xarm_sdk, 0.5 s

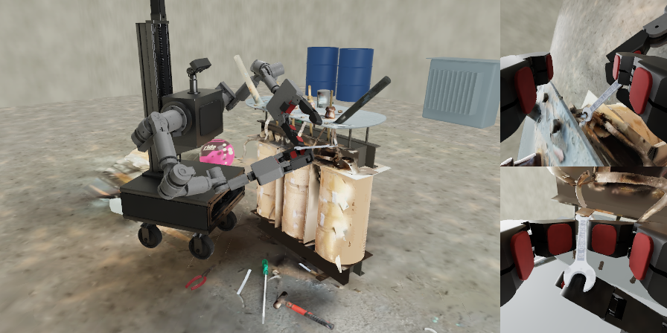R 660 -137 693, 81 46 36, -49 87 -1, 2. L 638 -176 781, 64 -61 -46, -55 5 -83, 106. Camera 945 -1737 1199, -32 88 -34, 94 34 0
right.set_servo_cartesian([660.4, -136.9, 693.3, -2.3, 68.9, 27.4])
right.set_gripper_position(12)
left.set_servo_cartesian([637.5, -176.0, 780.9, -118.9, -18.0, -124.0])
left.set_gripper_position(850)

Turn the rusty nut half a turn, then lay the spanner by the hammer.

right.set_servo_cartesian([658.7, -134.0, 693.3, -2.3, 68.8, 24.9])
right.set_gripper_position(0)
left.set_servo_cartesian([633.4, -171.4, 780.7, -119.7, -16.8, -123.8])
